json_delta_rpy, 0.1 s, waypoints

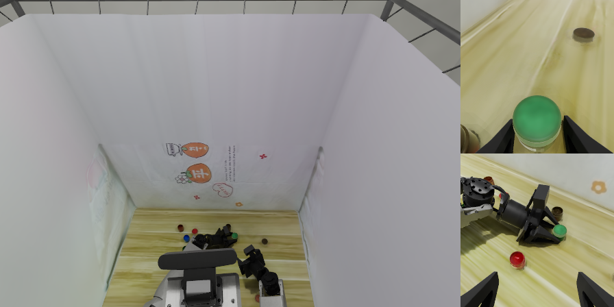R 369 -145 184, 76 42 -50, 48 -88 0, 70. L 533 -108 13, 24 -88 -40, -96 -27 1, 43. Camera -62 -65 1332, 69 -3 -72, -6 -100 -1

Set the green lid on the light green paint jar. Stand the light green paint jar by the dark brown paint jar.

{"right": {"position": {"x": 0.6, "y": 0.8, "z": 0.2}, "rotation": {"roll": 0.2, "pitch": 0.1, "yaw": 0.2}}, "left": {"position": {"x": -8.1, "y": 22.3, "z": 32.6}, "rotation": {"roll": 0.4, "pitch": 0.3, "yaw": -0.3}, "grip": 0.58}}
